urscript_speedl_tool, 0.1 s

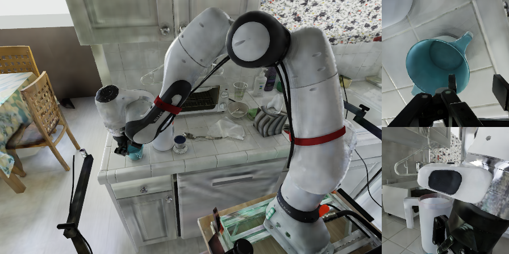R -268 616 610, -7 95 29, -21 27 -94, 41. Camera 925, 0 63 78, 100 0 0

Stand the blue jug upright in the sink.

speedl(in_tool([-0.001, -0.003, 0.070, 0.00, 0.00, 0.00]), a=5)
rq_move(127)
